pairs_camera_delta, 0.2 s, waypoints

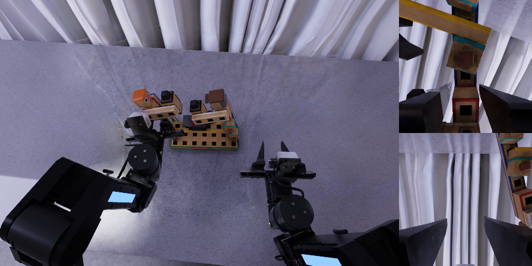R 187 34 583, 4 -87 49, -100 -2 3, 46. L -117 -57 657, 6 -86 50, -95 12 30, 41. Camera 709, -2 -42 -91

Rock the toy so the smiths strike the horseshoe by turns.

R: position x=+0 y=+0 z=+0 rotation rx=-0.6 ry=+0.3 rz=-0.2 grip=-1 | L: position x=+10 y=-2 z=-5 rotation rx=+0.7 ry=-4.4 rz=+2.3 grip=-2
